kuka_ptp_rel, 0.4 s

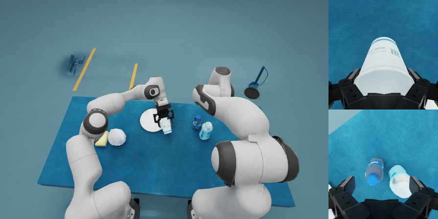R joints -7 -1 4 -127 0 130 -11, 544 -276 252, 8 -1 -100, -59 -80 -4, 85. L joints 27 71 -66 -83 31 90 76, 512 -13 89, -62 -20 -76, -30 95 0, 71. Camera -84 -15 1134, 57 1 -82, 1 -100 -1

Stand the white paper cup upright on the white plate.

R: GRIP(84.6)
L: PTP_REL {A1 0.02, A2 -0.17, A3 -0.02, A4 -0.02, A5 -0.16, A6 -0.07, A7 0.01}
